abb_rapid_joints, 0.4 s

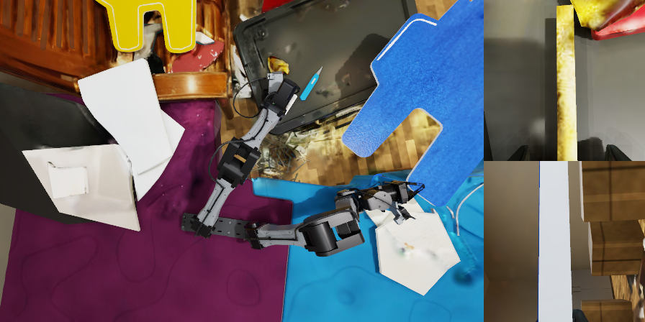R joints -64 130 64 69 8 92, 243 -623 140, 33 -94 4, 6 -3 -100, 10. L joints -25 151 116 -22 -22 -29, 581 -107 -29, 61 12 -78, 18 -98 -1, 35. Camera 217 -74 951, 5 6 -100, 12 -99 -5
T_ROB_R: MoveAbsJ [-63.6,130.2,63.5,69.2,7.8,92.3], vmax, fine, tool0;
T_ROB_R: g_MoveTo 10.3;
T_ROB_L: MoveAbsJ [-25.3,151.4,116.2,-22.0,-21.7,-28.7], vmax, fine, tool0;
T_ROB_L: g_MoveTo 35.1;

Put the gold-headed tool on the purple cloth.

T_ROB_R: g_MoveTo 0.0;
T_ROB_L: MoveAbsJ [-25.3,151.4,116.2,-21.8,-21.4,-28.3], vmax, fine, tool0;
T_ROB_L: g_MoveTo 0.0;
